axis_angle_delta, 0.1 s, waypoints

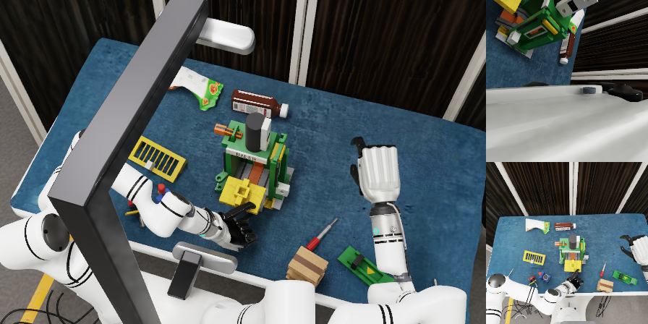R 439 -253 317, 49 65 -58, 59 23 77, 44, tips -14 71 142, -26 130 141, -27 81 80, -45 84 77, -63 89 72. L 350 -57 105, 90 -44 0, 0 0 -100, 18, tips 11 83 138, 24 119 136, 30 85 81, 49 88 78, 67 93 74. Camera -295 -242 1502, 47 16 -87, 31 -95 0

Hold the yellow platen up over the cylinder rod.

right position: 1.5 -3.2 -1.1; rotation: -0.40 0.63 -0.67 8.9; gripper: 5.1; thumb: 0.0 0.1 0.0; index: 0.0 0.0 0.0; middle: 0.0 0.0 0.0; little: 0.0 0.0 0.0
left position: 1.2 0.0 -0.1; rotation: -0.63 0.06 -0.77 0.3; gripper: 0.0; thumb: -0.1 0.0 0.0; index: 0.0 -0.1 0.0; ring: 0.0 0.0 0.0
